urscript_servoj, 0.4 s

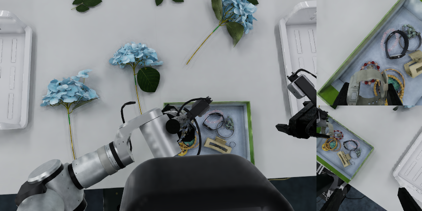R joints 16 -80 -20 -129 -82 65 -94, 261 -339 266, 22 24 -95, 57 -82 -7, 87. L joints -43 15 -54 -93 20 69 74, 293 -70 85, 25 -33 -91, -79 -61 1, 54. Camera 166 13 1055, 18 -1 -98, -6 -100 0
servoj([0.2849, -1.4000, -0.3571, -2.2601, -1.4267, 1.1383, -1.6486]) # right
rq_move(2) # right
servoj([-0.7468, 0.2667, -0.9357, -1.6170, 0.3456, 1.2065, 1.2974]) # left
rq_move(99) # left

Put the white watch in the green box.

rq_move(0) # right
servoj([-0.7747, 0.2250, -0.9799, -1.4717, 0.3403, 1.1058, 1.2859]) # left
rq_move(141) # left
